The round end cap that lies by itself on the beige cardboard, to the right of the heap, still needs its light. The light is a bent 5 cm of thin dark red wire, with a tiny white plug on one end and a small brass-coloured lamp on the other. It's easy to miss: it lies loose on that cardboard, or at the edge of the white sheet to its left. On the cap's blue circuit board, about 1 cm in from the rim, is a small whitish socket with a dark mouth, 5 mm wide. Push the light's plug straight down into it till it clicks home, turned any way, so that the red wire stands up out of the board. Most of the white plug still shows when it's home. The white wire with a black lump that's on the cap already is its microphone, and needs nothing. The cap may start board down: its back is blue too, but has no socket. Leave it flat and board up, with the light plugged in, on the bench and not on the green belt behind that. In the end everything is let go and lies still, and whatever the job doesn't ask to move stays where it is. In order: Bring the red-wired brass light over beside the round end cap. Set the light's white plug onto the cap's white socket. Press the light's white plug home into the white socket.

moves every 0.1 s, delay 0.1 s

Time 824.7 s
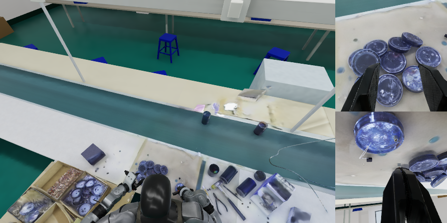C549 R511762317466581548412491453000e554737270 L458743329557548566576499435043e409706260

R499506499503487490500e511492513
R499504500502494495500e510492507
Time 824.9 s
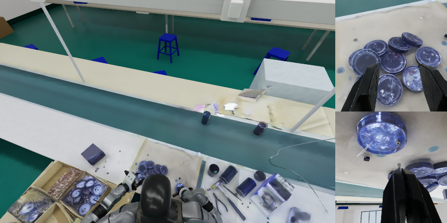C549 R511763316467582547416497445000e555736273 L458743329557548566576499435043e409706260

R498502501501498498500
R496500502
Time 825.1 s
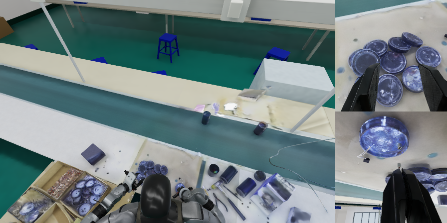C549 R511764316468582547417500444000e557735274 L458743329557548566576499435043e409706260

R498500501
R499500502
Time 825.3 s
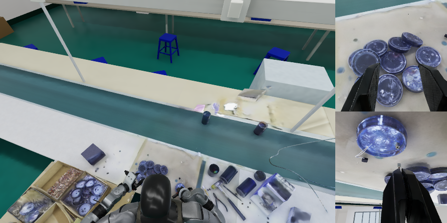C549 R511764316467582547417499444000e557735274 L458743329557548566576499435043e409706260

R499500502
hold
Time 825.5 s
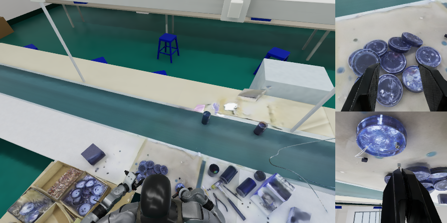C549 R511764316467582547418499443000e557735274 L458743329557548566576499435043e409706260

hold
hold
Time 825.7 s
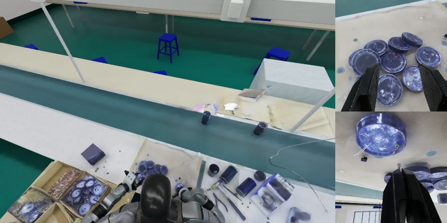C549 R511764316467582547418499443000e557735274 L458743329557548566576499435043e409706260

hold
hold
hold
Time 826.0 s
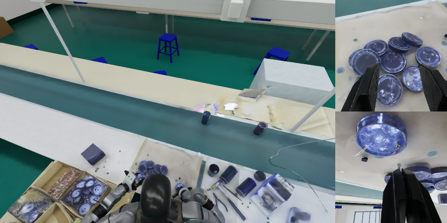C549 R511764316467582547417499444000e557735274 L458743329557548566576499435043e409706260

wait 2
R500503499
R501506499
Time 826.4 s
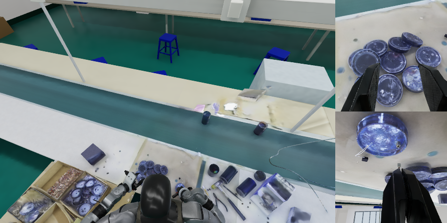C549 R511764316467582547417499444000e556735274 L458743329557548566576499435043e409706260

R501509499
R503510500e506493492
